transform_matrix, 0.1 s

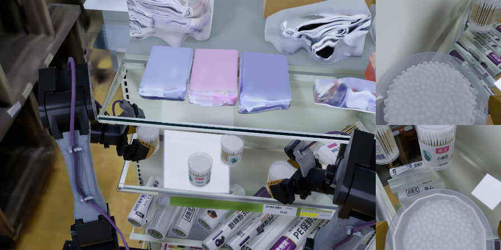R 263 -169 62, 49 71 -51, 82 -58 -1, 91. L 354 199 50, 35 -84 -41, -91 -41 7, 83. Camera -354 -2 846, 69 8 -71, 12 -99 0
right matrix: 0.298 0.818 0.492 0.263 0.414 -0.575 0.706 -0.169 0.860 -0.006 -0.510 0.062; gripper: 0.091
left matrix: 0.227 -0.908 0.352 0.354 -0.345 -0.413 -0.843 0.199 0.911 0.070 -0.407 0.050; gripper: 0.083

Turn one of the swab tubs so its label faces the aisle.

right matrix: 0.297 0.816 0.496 0.262 0.413 -0.579 0.703 -0.167 0.861 -0.004 -0.509 0.059; gripper: 0.092
left matrix: 0.191 -0.906 0.377 0.362 -0.383 -0.423 -0.821 0.203 0.904 0.012 -0.428 0.055; gripper: 0.084
